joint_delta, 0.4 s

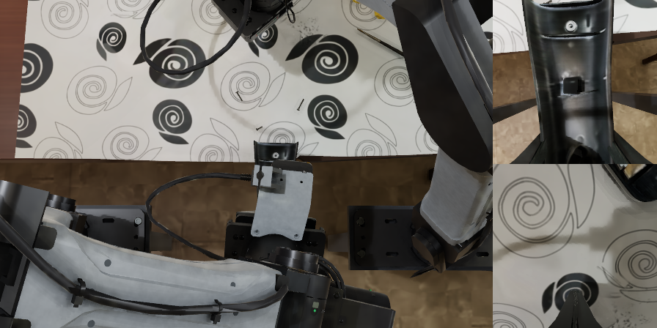R joints 38 110 73 -49 0 -3, 282 -10 35, 5 4 -100, 66 -75 0, 0. L joints -103 94 54 -54 -27 -99, 19 -28 54, 47 -3 -88, -8 -100 -1, 38. Camera -14 -1 725, 15 1 -99, 0 -100 -1

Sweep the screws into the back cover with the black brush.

R420348365472500578511 L404567493508451403462
